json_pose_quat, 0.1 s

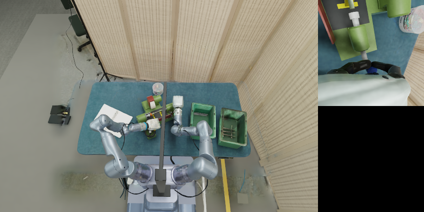R 564 -93 163, 34 8 -94, 91 22 35, 0, tips 2 108 95, -19 116 128, -26 79 87, -42 75 79, -59 69 78. L 361 70 96, 6 6 -100, 16 -98 -5, 33, tips 3 90 120, 21 121 145, 30 69 105, 44 68 91, 58 62 77. Camera -152 -7 1407, 48 3 -88, 3 -100 -2
{"right": {"position": [0.564, -0.093, 0.163], "rotation": [0.110, 0.611, 0.772, 0.138], "gripper": 0.000, "thumb": [0.002, 0.108, 0.095], "index": [-0.019, 0.116, 0.128], "middle": [-0.026, 0.079, 0.087], "ring": [-0.042, 0.075, 0.079], "little": [-0.059, 0.069, 0.078]}, "left": {"position": [0.361, 0.070, 0.096], "rotation": [0.030, -0.996, -0.082, -0.032], "gripper": 0.033, "thumb": [0.003, 0.090, 0.120], "index": [0.021, 0.121, 0.145], "middle": [0.030, 0.069, 0.105], "ring": [0.044, 0.068, 0.091], "little": [0.058, 0.062, 0.077]}}

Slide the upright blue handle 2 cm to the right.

{"right": {"position": [0.567, -0.102, 0.162], "rotation": [0.112, 0.613, 0.770, 0.137], "index": [-0.019, 0.115, 0.128]}, "left": {"position": [0.361, 0.071, 0.103], "rotation": [0.030, -0.996, -0.082, -0.034], "gripper": 0.041, "thumb": [0.003, 0.090, 0.119]}}
